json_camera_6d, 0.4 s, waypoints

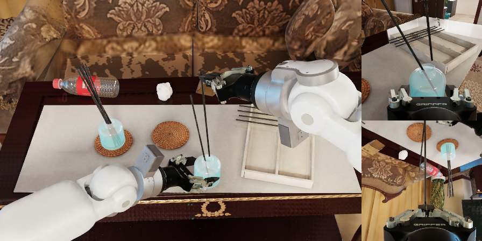R 46 -88 843, -56 -21 80, -78 47 -41, 2. L 72 127 1052, 72 -4 69, 58 58 -57, 68. Camera 886, -2 -69 -72
{"right": {"position": [0.046, -0.088, 0.843], "rotation": [0.294, 0.854, 0.429, -0.777, 0.475, -0.413], "gripper": 0.002}, "left": {"position": [0.072, 0.127, 1.052], "rotation": [0.385, -0.812, -0.440, 0.579, 0.583, -0.570], "gripper": 0.068}}

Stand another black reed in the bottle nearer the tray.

{"right": {"position": [0.041, -0.084, 0.854], "rotation": [0.293, 0.855, 0.428, -0.776, 0.474, -0.416], "gripper": 0.000}, "left": {"position": [0.071, 0.130, 1.053], "rotation": [0.388, -0.812, -0.435, 0.579, 0.582, -0.571], "gripper": 0.058}}
